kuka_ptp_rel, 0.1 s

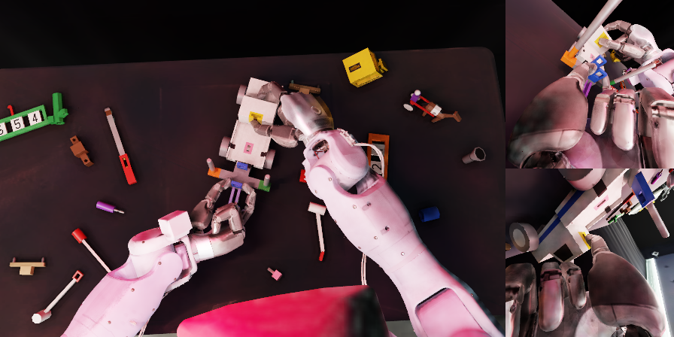R joints 29 -17 57 80 -124 0 -14, 537 -27 79, 34 63 -70, -92 38 -10, 44, tips -55 -62 201, -52 -118 202, -28 -75 101, -8 -76 93, 11 -84 84. L joints 17 -39 41 95 84 -24 -23, 393 38 74, 92 -39 2, -39 -92 0, 21, tips -46 81 194, -45 110 193, -28 79 96, -7 80 91, 12 87 82. Camera 240 24 946, 20 -2 -98, -11 -99 0

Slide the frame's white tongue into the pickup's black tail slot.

R: GRIP(0.0)
L: PTP_REL {A1 0.19, A2 0.19, A3 0.00, A4 -0.20, A5 0.00, A6 -0.13, A7 0.03}
L: GRIP(0.0)
